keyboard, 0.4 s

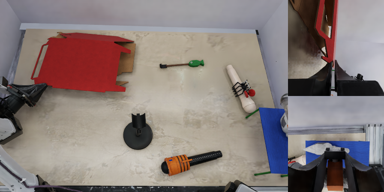R 529 632 186, 70 72 -1, -2 0 -100, 36. L -373 781 393, 50 6 86, 0 -100 7, 3. Camera 862, 3 91 41, 100 -3 0

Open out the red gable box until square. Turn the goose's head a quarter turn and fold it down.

R> a9 f23 s3 k2 q1 j4 x16 L> x3
